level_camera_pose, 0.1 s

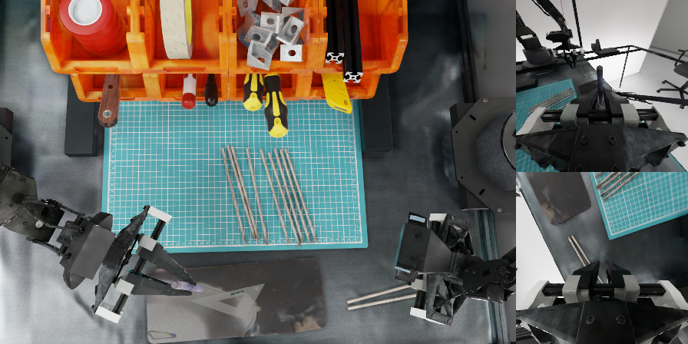R 271 739 -5, -33 94 5, 29 5 96, 11. L -66 651 -32, 89 18 -42, -42 -1 -91, 7. Camera 791, 5 98 19, 100 -5 0
R568685249467594505529505596011 L483663242589518458458499409007

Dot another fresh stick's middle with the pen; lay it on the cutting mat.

R576686248467594501507501600010 L483663242589518458458499409000
